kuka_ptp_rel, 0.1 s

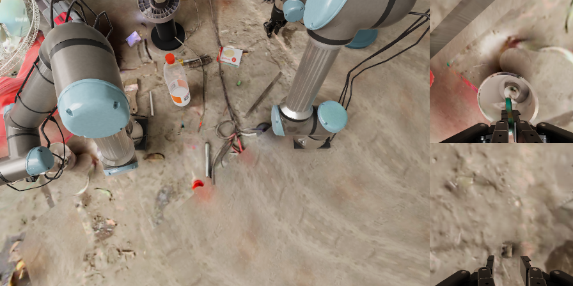R joints 89 -71 116 -134 -90 152, 518 -280 42, 0 0 -100, 46 -89 0, 37. L joints 198 -105 144 -132 -111 20, -135 691 105, 32 17 -93, -95 6 -31, 8. Camera -304 29 991, 26 -1 -97, -1 -100 1

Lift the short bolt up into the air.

R: PTP_REL {A1 -0.02, A2 0.17, A3 0.14, A4 -0.34, A5 0.00, A6 0.01}
R: GRIP(37.2)
L: PTP_REL {A1 -1.38, A2 3.72, A3 1.58, A4 -5.81, A5 0.13, A6 -1.47}
L: GRIP(0.1)
